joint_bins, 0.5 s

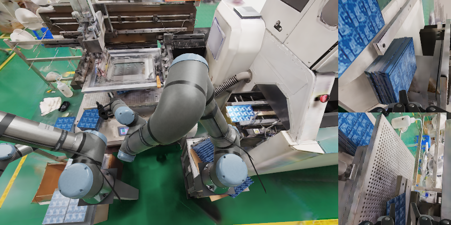R joints -16 -125 -114 22 54 -63, 463 271 342, 74 46 -48, 44 22 87, 24. L joints -3 -128 -118 -71 41 55, 351 648 159, 74 -51 -44, 37 -25 90, 0. Camera -92 -32 998, 55 -6 -83, -7 -100 2

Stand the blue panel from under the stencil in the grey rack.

125 110 135 132 116 136 70 128 128 128 128 128 128 0
